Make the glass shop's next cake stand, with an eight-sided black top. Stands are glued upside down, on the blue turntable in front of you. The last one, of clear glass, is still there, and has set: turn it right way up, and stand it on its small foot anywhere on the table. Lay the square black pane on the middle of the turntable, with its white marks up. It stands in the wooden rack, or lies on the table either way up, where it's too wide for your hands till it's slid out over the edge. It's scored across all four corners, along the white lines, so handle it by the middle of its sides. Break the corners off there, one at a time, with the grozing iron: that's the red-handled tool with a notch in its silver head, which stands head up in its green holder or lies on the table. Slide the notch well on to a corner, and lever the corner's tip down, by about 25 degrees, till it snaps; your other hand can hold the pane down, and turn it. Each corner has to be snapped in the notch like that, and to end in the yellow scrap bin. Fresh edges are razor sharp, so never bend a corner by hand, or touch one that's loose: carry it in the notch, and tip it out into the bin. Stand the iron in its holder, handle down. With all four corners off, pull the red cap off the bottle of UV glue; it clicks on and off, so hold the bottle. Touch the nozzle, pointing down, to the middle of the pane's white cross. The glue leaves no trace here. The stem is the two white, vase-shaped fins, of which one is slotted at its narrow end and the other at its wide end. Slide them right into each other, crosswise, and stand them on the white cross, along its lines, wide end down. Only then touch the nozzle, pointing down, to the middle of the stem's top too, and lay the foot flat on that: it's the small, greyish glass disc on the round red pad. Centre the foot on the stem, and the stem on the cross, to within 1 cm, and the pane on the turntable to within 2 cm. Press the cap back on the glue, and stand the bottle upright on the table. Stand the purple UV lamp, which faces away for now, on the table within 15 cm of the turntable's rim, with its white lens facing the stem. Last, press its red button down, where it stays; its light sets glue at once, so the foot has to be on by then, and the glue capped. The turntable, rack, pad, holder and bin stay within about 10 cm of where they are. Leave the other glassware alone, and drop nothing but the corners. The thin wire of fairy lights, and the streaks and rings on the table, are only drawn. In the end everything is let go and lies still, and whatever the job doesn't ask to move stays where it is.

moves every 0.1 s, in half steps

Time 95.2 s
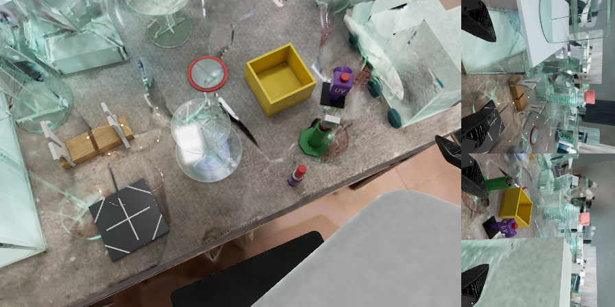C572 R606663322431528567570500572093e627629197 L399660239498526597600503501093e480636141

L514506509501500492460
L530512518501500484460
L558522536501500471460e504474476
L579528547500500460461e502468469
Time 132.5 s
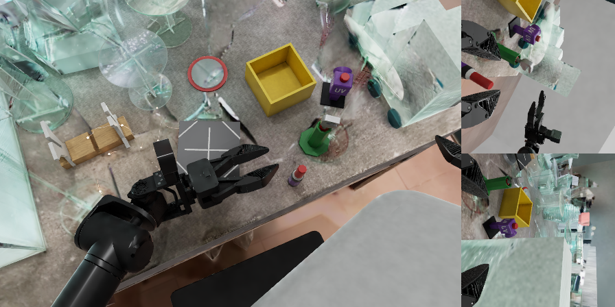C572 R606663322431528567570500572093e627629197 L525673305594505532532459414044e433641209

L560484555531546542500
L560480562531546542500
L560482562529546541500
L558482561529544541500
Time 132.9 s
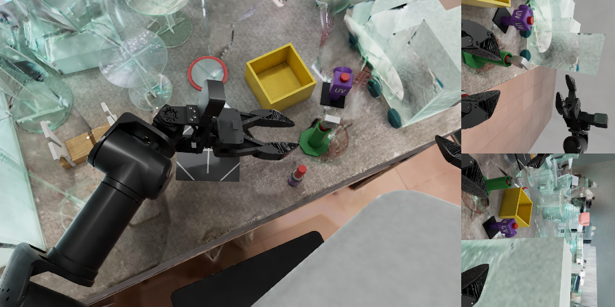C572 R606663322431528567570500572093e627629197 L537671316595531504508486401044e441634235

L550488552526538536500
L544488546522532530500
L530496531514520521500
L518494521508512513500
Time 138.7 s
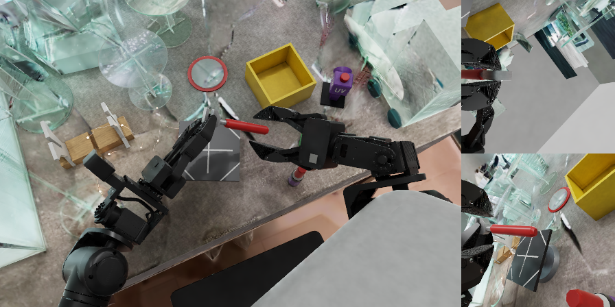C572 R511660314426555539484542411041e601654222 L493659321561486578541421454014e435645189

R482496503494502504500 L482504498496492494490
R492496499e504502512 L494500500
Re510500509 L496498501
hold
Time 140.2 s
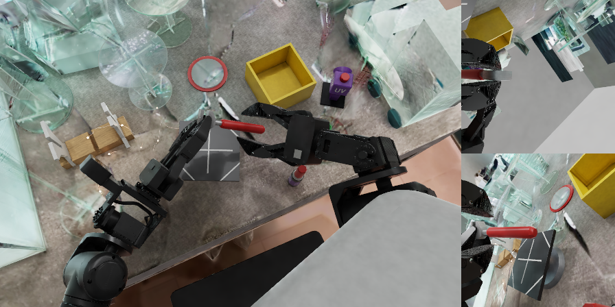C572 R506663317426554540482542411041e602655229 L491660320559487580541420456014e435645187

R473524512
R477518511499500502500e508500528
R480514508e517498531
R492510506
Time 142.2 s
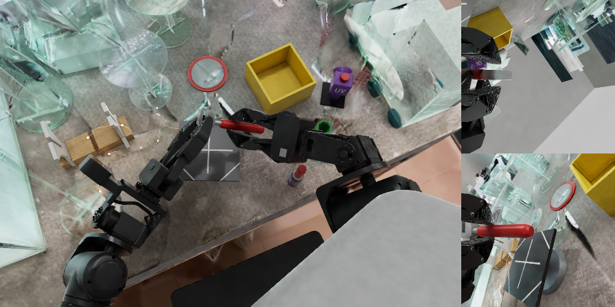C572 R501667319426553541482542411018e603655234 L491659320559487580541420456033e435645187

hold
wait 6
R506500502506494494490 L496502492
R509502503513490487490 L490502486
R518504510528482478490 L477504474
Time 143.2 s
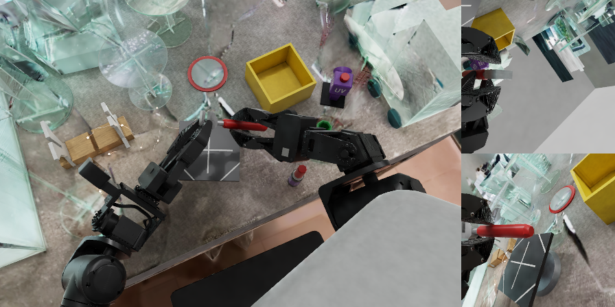C572 R502667320427555541486547413018e606654236 L491660319559487579541420456033e435644186

R518508508540472469490 L468504464
R525510513543470464490e572466562 L486516466504514518468
R523508512544470462490 L505524472512528535468
R523508514546470463490 L517524493517536545478
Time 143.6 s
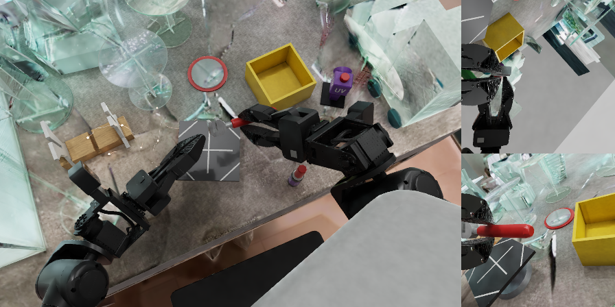C572 R507669322433560544522573435018e620647248 L489664312572494570546430446002e429639186

R521508513545468464490 L528528505517540550500
R522508516545470464490 L526522511517540550500
R522506518548470463490 L518524510515538549500
R518504514548470463490 L510520508513532542500
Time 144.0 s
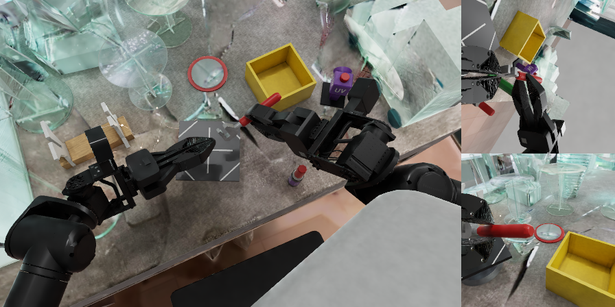C572 R511670325439561550554579470018e630638258 L494671312587516547549455425000e424635200

R518504516547470465490 L504516508512528533500
R516504516547470465490 L501512504509520524500e499494534
R517504518547472465490 L499508504505514516500e501498521
R513502517545470466490 L497506503507514517500
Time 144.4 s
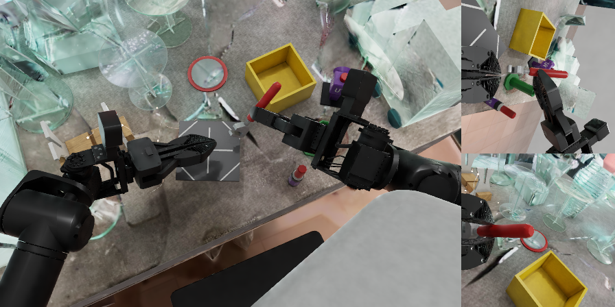C572 R514671328442557558575566511018e635631265 L494674312589530535544468416000e423633207

R513502517547470465490 L492510504508516521500
R512504521549472466490e510480514 L487522500510528533500
R509510518547472465490e507486511 L479532499515538545500
R502516520547474467490 L470530503516540547500
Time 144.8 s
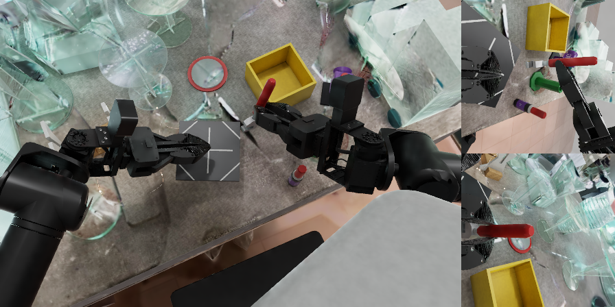C572 R516672332442550565582534546018e637627268 L490680311584551519530486406000e422629215

R493522521546474469490 L463534498514540547500
R489526515536478474490 L465530499512534540500
R486524512530484480490 L471524499509528530500
R487518508521488486490 L479516499506520521500
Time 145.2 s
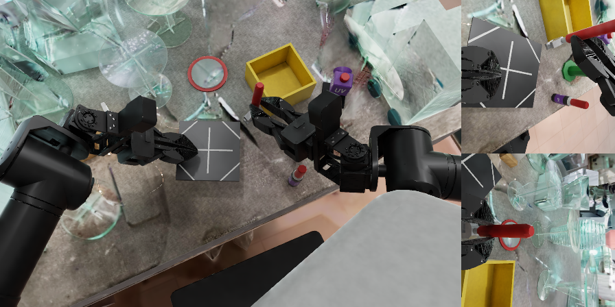C572 R515676336441543569578508562018e635628270 L483686311571570507511498401000e421624223

R491516503513492492490 L485510499504512514500
R496504505508496496490 L494504500502506507500
hold
hold
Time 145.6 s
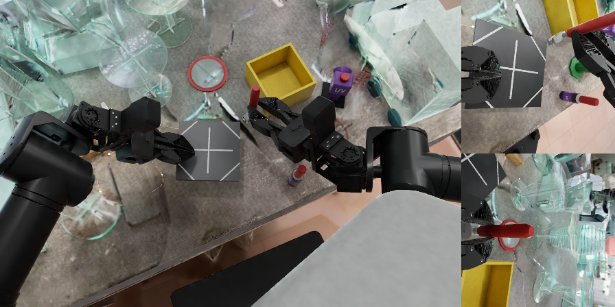C572 R514678336440541569576501565018e634629270 L482687311567574504507500400000e421623224

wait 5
L500508500
L500518500
L501522498
L501524498
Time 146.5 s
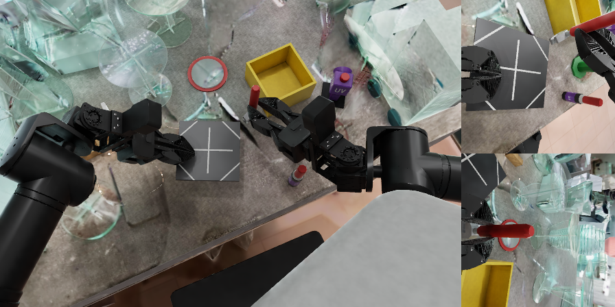C572 R513678336440541569576501565018e634629271 L481690311567574504506500400000e422624225

L501518498
L501514498
L501510498
L501510498
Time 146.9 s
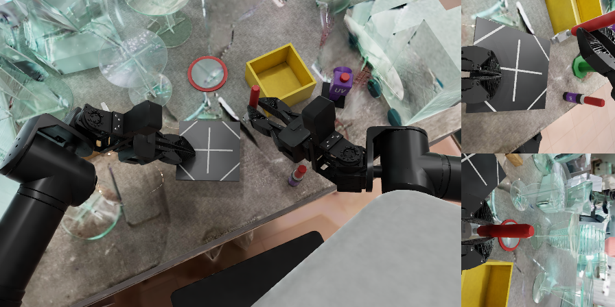C572 R513678336440541569576501565018e634628271 L482691311568574504505501400000e422624225

L501510496
L499510496
L499510496
L499510496
L499510496
L499510496
R496502501500496500490 L499510496
R490502499500492500490 L499510496
R491504501501492498490 L499510496
R489504501501492498490 L499510496
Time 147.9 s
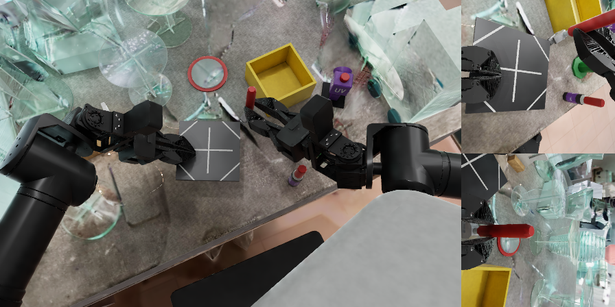C572 R511678335437541565572501570018e634628271 L482691311568574504505501400000e423624225

R492502499501494498490 L499510496
R492502497 L499510496
R492502493 L499510496
R490500492 L499510496
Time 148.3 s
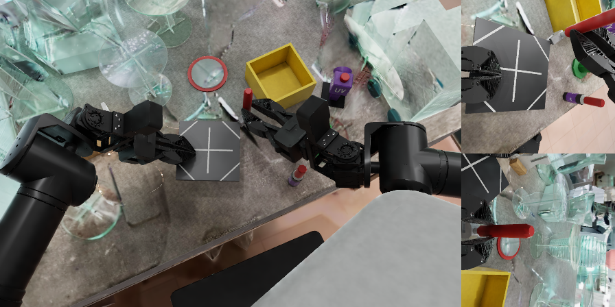C572 R510679335436542564571500571018e633629272 L482691311568574504505501400000e423624225

R489500490 L499510496
R489498490 L499510496
R489500490 L499510496
R490498492 L499510496
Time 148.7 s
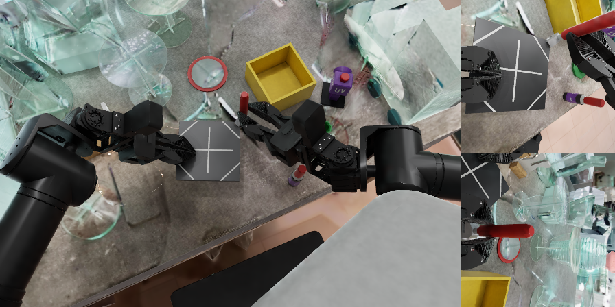C572 R508679333436542564571500571018e632630272 L482691311568574504505501400000e423624225

R490498492 L499510496
R492498493 L499510496
R495500496 L499510496
L499510496
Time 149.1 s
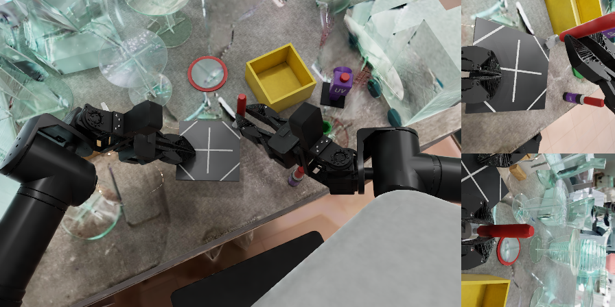C572 R507678332436542564571500571018e631631271 L482691311568574504505501400000e423624225

L499510496
L499510496
L499510496
L499510496
L499510496
L499510496
R503502503496500505490 L499510496
R504502506492500510490 L499510496
R510506509487500515490 L499510496
R513508511482500517490 L499510496
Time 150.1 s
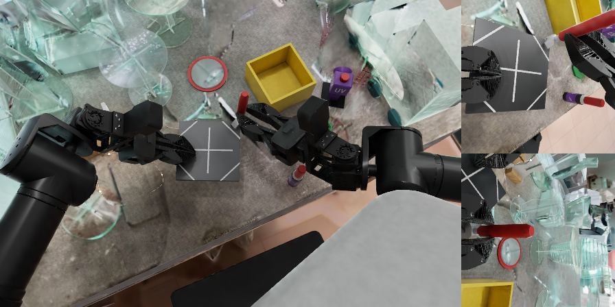C572 R507679332432541561570509571018e632630271 L482691311568574504505501400000e423624225

R515510511481500519490 L499510496
R513512511481500519490 L499510496
R513512511481502519490 L499510496
R511512510481502519490 L499510496
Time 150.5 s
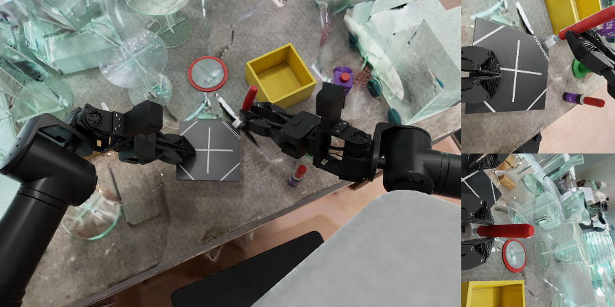C572 R509681335426538555567531568018e635629269 L482691311568574504505501400000e423624225

R512514508482500517490 L499510496
R512514508482500517490 L499510496
R522498518490502511490 L499510496
R531484527 L499510496
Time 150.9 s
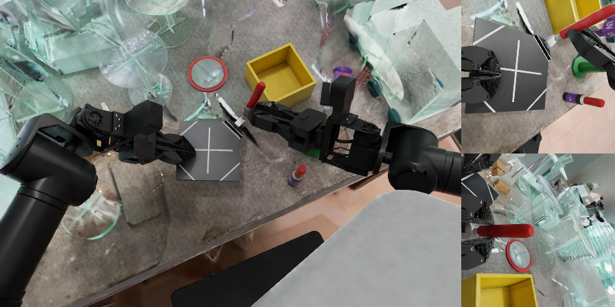C572 R511683336422536552563544564018e636628268 L482691311568574504505501400000e423624225

R531454533 L499510496
R527430532 L499510496
R531426548503510499490 L499510496
R536434562503518497490e514476502 L499510496
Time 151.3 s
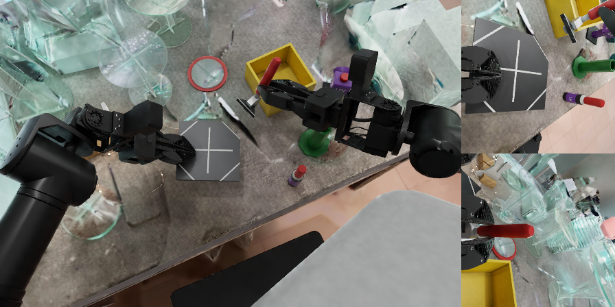C572 R519671346426537556567543560018e641620271 L482691311568574504505501400000e422624225

R546450564503526497490e510490495 L501510492
R558460567505534497490 L504512489
R561480558503534497490 L506512483
R560486555501534496490 L506512481
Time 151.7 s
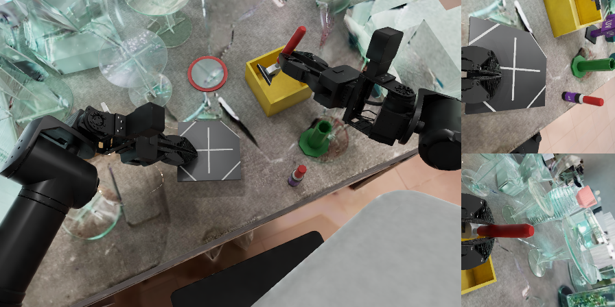C572 R532664360443537573581539543018e642619270 L483691310568574505506502400000e422624224

R548492539501526498490 L509512480
R534492526502518501490 L508512482
R524498516502512494490 L510512482
R517498512503508491490 L510512482
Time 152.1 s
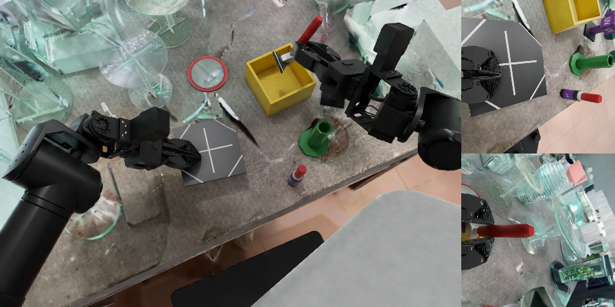C572 R539664365454538580588536532018e641620270 L485691308568573505506502400000e422625223

R497496503513502468490 L512512483
R479500493519500447490 L511512485
R463494490523498438490 L513512487
R457494490524498432490 L513512487
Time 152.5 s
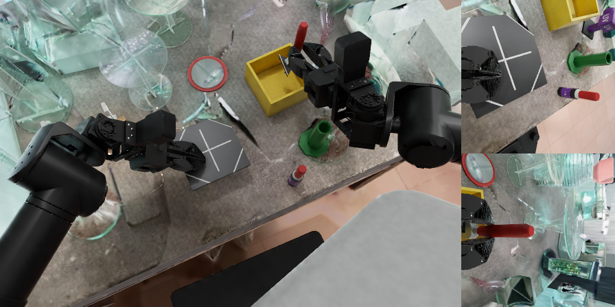C572 R537666364473543586594492533018e633625276 L488691307568574505506502400000e422625222

R454494491527498431490e412554545 L514512488
R453498489525496430490e398554540 L516512489
R457506490522498434490 L516512490
R460508493523498438490 L513512492
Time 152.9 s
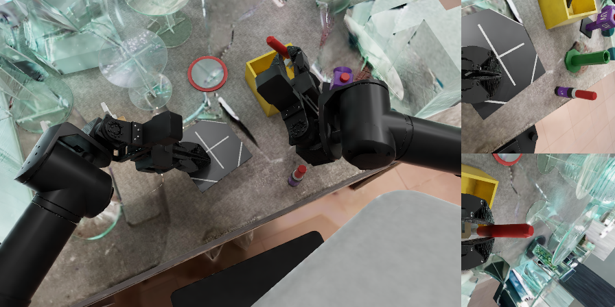C572 R530667362494535593575440527018e614635283 L490691307568574505506501400000e422626222

R468512494517498449490 L506512494
R475512494513498460490e429534493 L503512492
R484506497511500472490e447532482 L500512494
R488512492504500482490 L500512494
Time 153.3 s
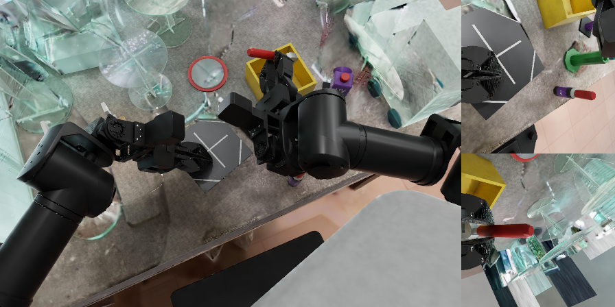C572 R526669361501527596556420521018e600640284 L491691307568573505506501400000e422626223

R498506499501500490490 L500512494
L498512493
L498512493
L498512493
L498512493
L498512493
L498512493
L498512493
R495496490495498509490 L502512494
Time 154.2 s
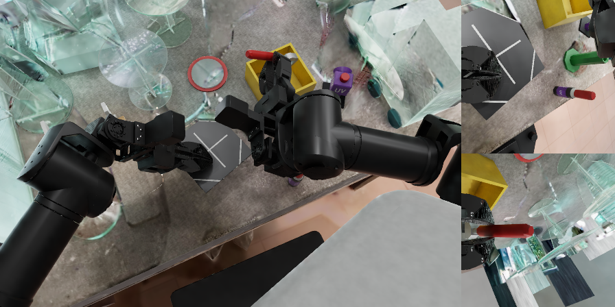C572 R525670361502526596553418521018e598640284 L491691307568573505506501400000e422626223

R492492480490494518490 L508512496
R483484463482486536490 L511512497
R480480447474482548490e571500464 L511512497
R480482445475482544490e569502457 L511512499
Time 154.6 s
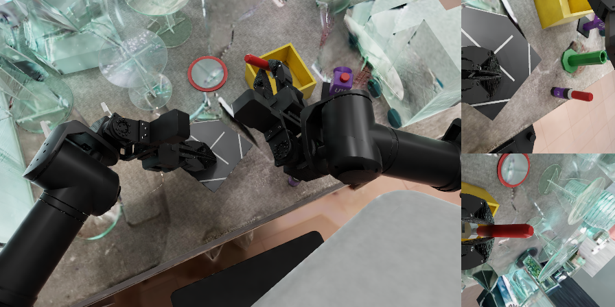C572 R521667354485538591568437537018e608640281 L493691307568573505506501400000e423626224

R483490448478486541490 L512512502
R490498461484490530490 L509512503
R495502471487494519490 L507512504
R494504475488494517490 L506512506
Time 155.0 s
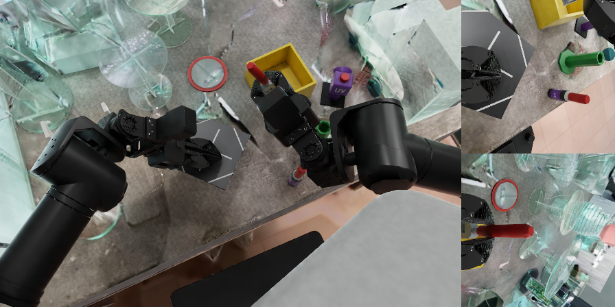C572 R517665345468544584578462550018e619638274 L496691309568573504505501400000e425627226

R491502476490494518490 L506512508
R490520467484488529490 L504512508
R483538456476482541490 L501512509
R501560466479484531490 L500512506
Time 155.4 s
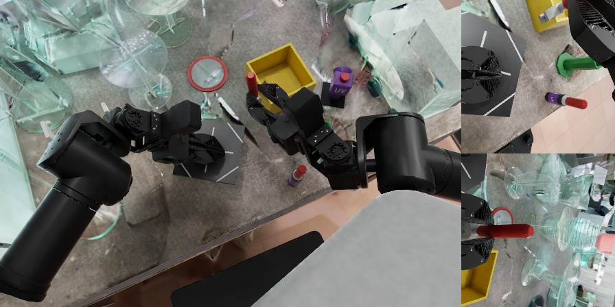C572 R513669338448543574578488561018e628635269 L498691312568573505505501400000e427627228

R506572481486484525490 L500512506
R508558490491490514490 L497512501
R511544493494496506490 L497512497
R502516494496496505490 L495512496
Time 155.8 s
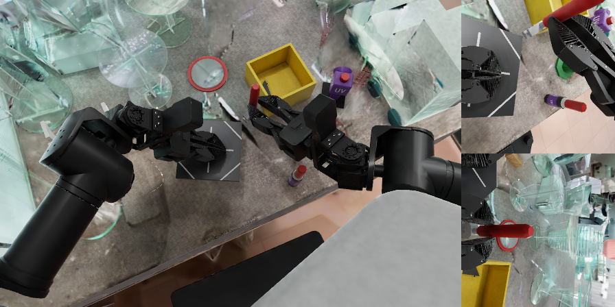C572 R514678336439541568574500567018e633633264 L499691313568573505505501400000e427627229

R503510497 L495512496
Re499506491 L495512496
Re499506491 L496512494
L494512494
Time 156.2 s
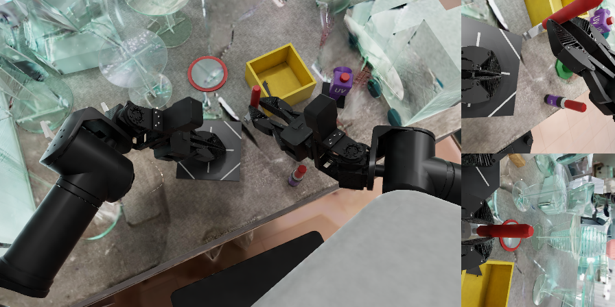C572 R514679337439542567574501567018e633634263 L499691313568573505505501400000e427627229

L496512494
L496512494
L496512494
L496512494
L496512494
L496512494
R496500499 L496512494
R490498499500496500490 L496512494
R487500496 L496512494
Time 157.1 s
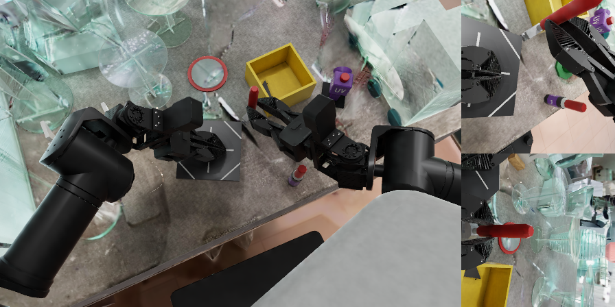C572 R513678336438541566573501568018e633634263 L499691313568573505505501400000e427627229

R489500496 L496512494
R491502495 L496512494
R492502493 L496512494
R490500491 L496512494
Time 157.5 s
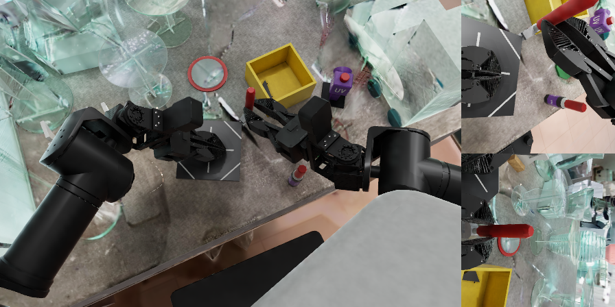C572 R511678335438542566573501568018e632635263 L499691313568573505505501400000e427627229

R490500491 L496512494
R490500492 L496512494
R490500492 L496512494
R492500493 L496512494
